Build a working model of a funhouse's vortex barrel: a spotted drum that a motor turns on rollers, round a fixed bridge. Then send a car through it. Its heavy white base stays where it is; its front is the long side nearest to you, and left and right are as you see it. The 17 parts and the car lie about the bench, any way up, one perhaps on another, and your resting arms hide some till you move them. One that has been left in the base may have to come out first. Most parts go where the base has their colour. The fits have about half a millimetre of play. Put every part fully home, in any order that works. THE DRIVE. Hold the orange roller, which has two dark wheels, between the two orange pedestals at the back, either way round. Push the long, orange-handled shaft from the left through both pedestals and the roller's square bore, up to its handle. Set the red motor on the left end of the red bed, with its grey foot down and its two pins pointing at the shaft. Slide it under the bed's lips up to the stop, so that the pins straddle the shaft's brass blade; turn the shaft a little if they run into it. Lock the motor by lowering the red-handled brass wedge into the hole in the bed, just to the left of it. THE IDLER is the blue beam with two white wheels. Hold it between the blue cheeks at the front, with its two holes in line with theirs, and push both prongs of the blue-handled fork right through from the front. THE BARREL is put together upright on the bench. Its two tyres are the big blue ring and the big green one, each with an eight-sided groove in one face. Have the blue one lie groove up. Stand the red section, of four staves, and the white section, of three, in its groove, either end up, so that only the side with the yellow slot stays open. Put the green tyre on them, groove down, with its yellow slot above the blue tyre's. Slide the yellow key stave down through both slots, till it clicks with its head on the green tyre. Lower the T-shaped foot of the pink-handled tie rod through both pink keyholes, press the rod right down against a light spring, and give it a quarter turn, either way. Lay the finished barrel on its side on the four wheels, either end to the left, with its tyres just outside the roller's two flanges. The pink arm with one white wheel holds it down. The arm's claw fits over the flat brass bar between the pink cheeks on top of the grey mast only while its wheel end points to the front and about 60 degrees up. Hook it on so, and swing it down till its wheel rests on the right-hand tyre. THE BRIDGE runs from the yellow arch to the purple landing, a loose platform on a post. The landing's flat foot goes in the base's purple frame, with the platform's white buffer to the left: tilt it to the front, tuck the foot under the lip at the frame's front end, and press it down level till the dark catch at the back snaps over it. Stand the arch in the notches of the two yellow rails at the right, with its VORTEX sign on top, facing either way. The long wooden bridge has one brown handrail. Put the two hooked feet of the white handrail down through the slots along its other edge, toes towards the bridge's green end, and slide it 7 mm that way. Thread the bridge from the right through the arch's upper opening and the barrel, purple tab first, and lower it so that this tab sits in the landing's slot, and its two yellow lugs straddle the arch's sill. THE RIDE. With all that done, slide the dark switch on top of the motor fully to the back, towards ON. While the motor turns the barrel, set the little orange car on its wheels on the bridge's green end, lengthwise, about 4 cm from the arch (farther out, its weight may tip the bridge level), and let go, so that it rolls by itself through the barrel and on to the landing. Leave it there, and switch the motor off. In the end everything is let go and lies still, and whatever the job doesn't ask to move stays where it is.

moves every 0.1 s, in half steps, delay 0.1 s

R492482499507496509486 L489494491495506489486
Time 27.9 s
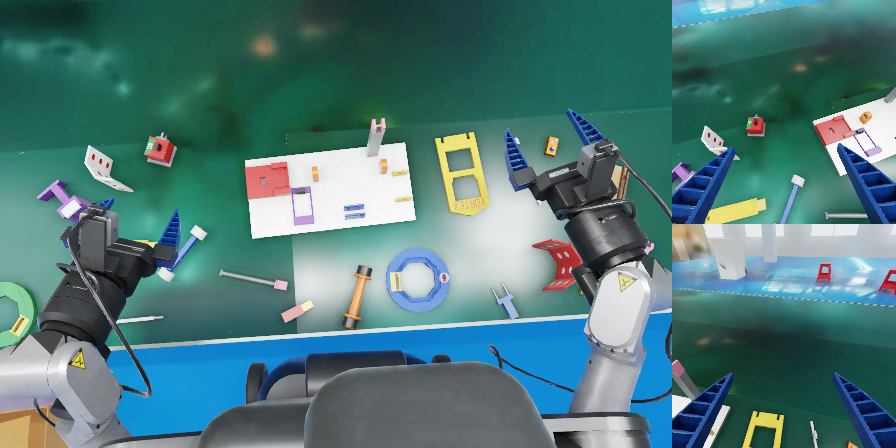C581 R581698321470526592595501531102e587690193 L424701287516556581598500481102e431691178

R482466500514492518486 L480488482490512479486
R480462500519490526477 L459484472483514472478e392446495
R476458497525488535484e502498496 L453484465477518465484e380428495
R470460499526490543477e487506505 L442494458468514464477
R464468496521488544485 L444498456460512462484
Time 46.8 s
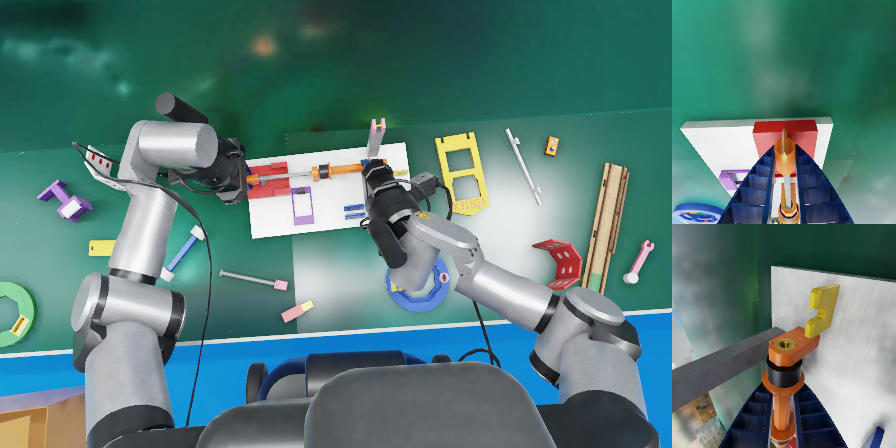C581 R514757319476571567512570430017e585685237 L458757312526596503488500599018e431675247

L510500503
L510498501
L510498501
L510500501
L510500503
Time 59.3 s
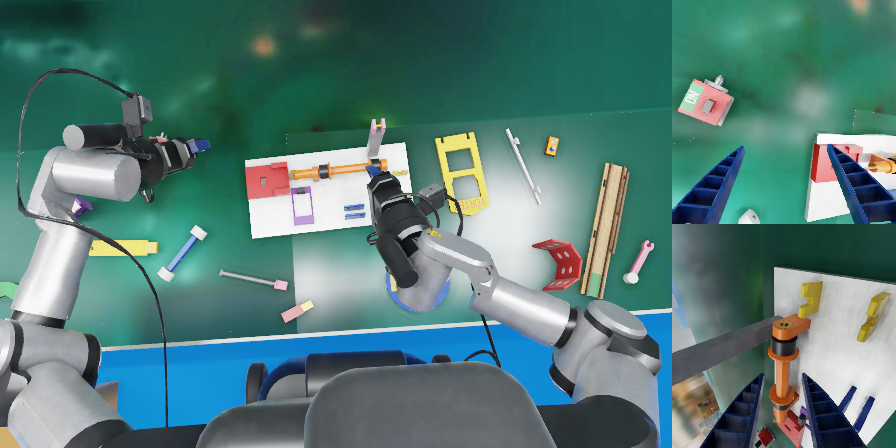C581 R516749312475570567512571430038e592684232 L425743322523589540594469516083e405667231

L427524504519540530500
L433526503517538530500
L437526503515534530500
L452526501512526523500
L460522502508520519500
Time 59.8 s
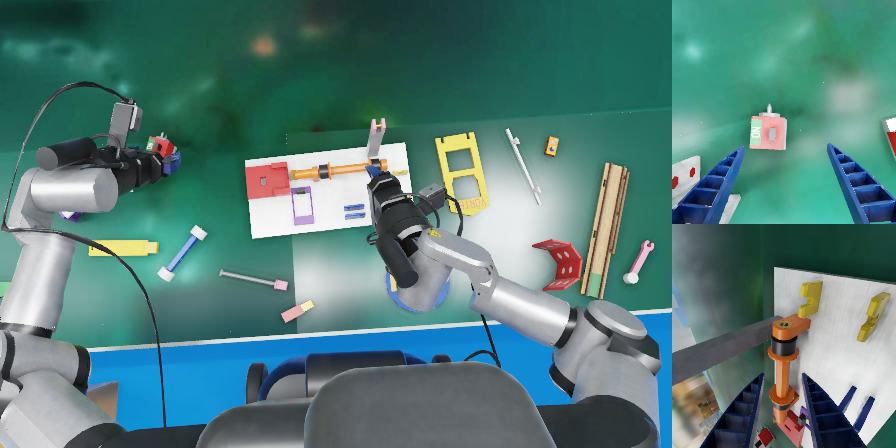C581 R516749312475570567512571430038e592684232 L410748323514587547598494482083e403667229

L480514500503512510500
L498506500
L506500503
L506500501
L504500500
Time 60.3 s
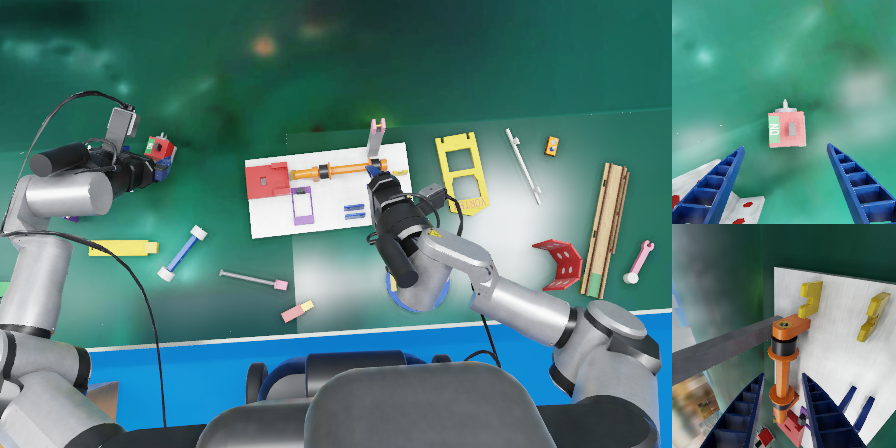C581 R516749312475570567512571430038e592684232 L406750323512587548597501475083e403667229

L504502500
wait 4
L503514508500498498493
L504528517500498498493
L508534521500498498488
L507532525502498500491
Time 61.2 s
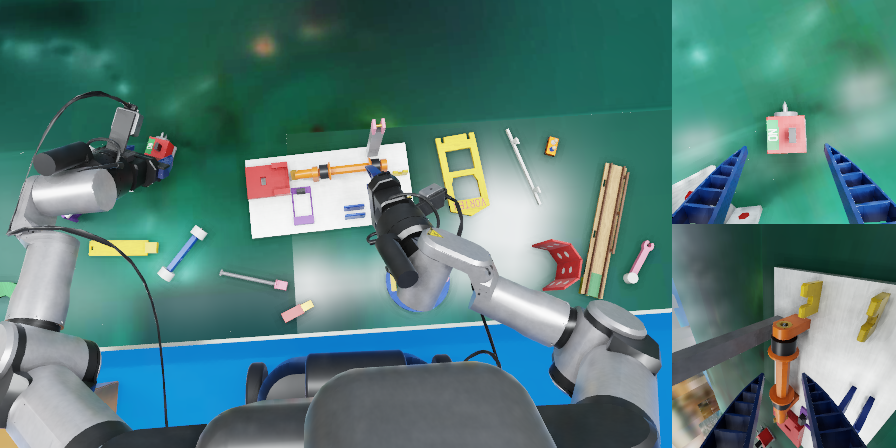C581 R516749312475570567512571430038e592684232 L406755326512587548597500475073e407669232

L506528521500498500495
L506524517
L505516515
L505510511
L501502506502500500484
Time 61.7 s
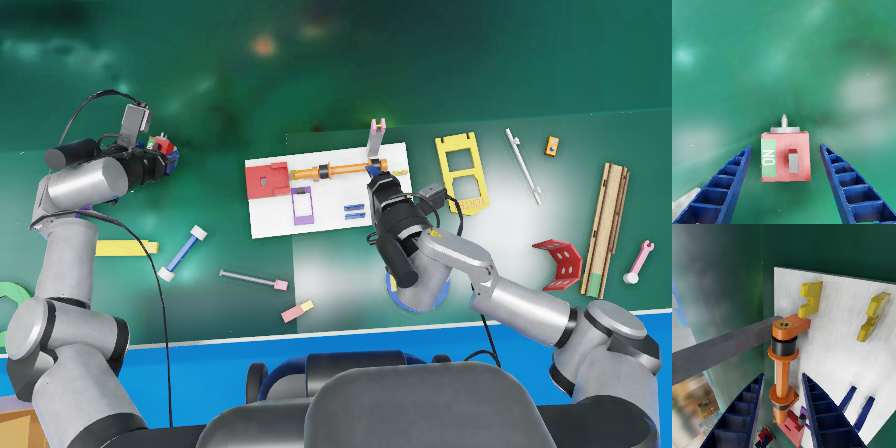C581 R516749312475570567512571430038e592684232 L407762329512587548597500476068e413671239

L502498504502500500484
L500498502500500500460
L498500500500498500460
L498500500500498500460
L500500500500500500460
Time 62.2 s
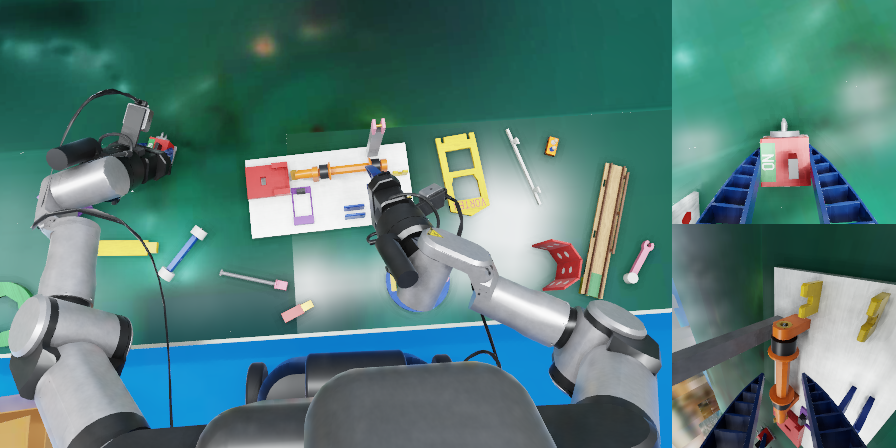C581 R516749312475570567512571430038e592684232 L408761330512587549597500477042e414671239

L498500500500500500460
hold
L500488498
L500476496502500502490
L507472487507502509490
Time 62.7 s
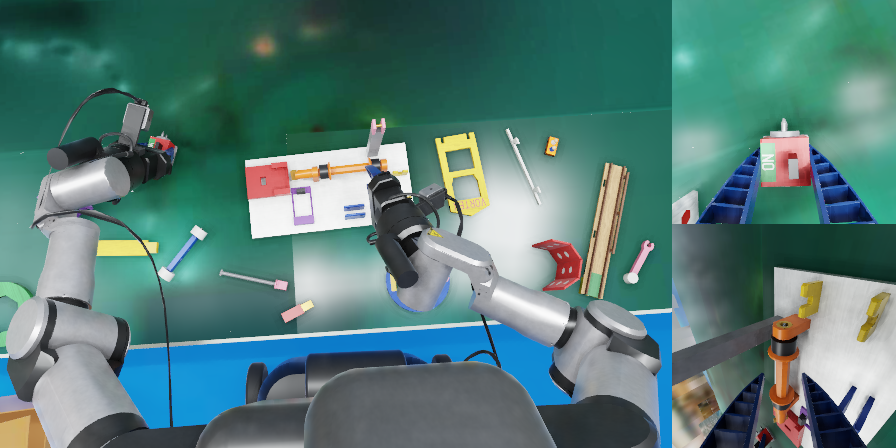C581 R516749312475570567512571430038e592684232 L408759330511586550597500477042e411671235

L515474475511502511490
L526482465515504514490
L526484463517504514490
L530488459517506514490
L530486461521504514490
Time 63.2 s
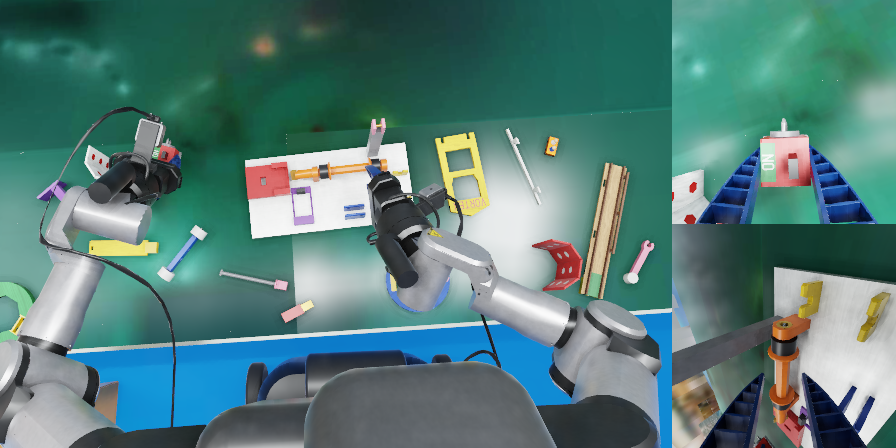C581 R516749312475570567512571430038e592684232 L413754323503580559596513477042e404672222

L536488460525508513490
L543492454525512511490
L543494452527514511490
L545494452529516509490
L554494449530526505490
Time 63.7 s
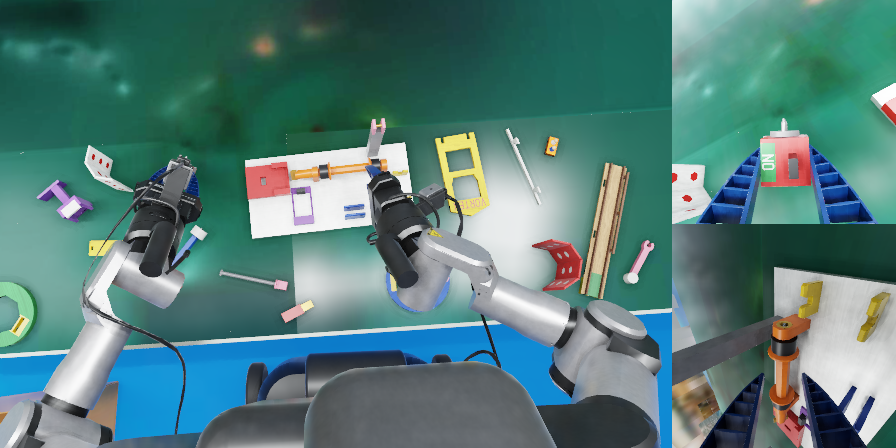C581 R516749312475570567512571430038e592684232 L424751313502564577591531472042e406680202

L558492450530534505490
L555492457524542503490
L554496465516546500490
L546494481506550501490
L551492491500552500490
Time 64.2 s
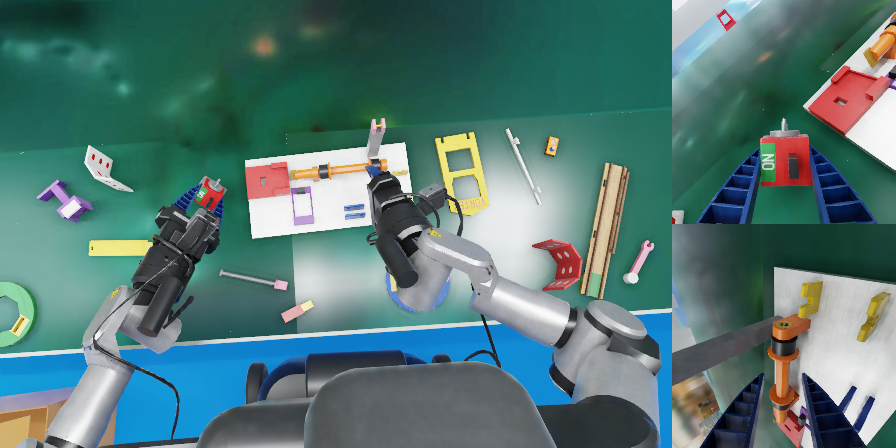C581 R516749312475570567512571430038e592684232 L441749302535546581574539445042e405676195

L546488505491552505490
L545492509483550508490
L536490518481544512490
L530492521479536512490
L528490523478532514490e513436608
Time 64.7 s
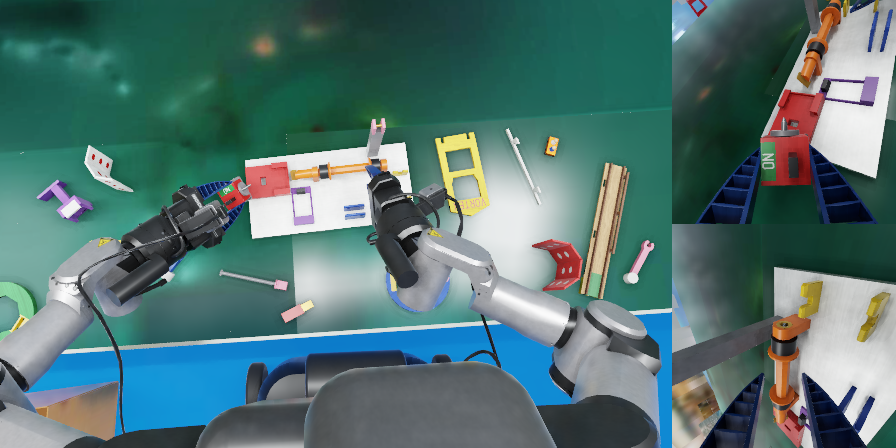C581 R516749312475570567512571430038e592684232 L452747303561559553544530416042e396659222

L526490525476530518490e525440603
L525490527476528520490
L527490529476528522490
L527496529473524523490
L523502533473520525490
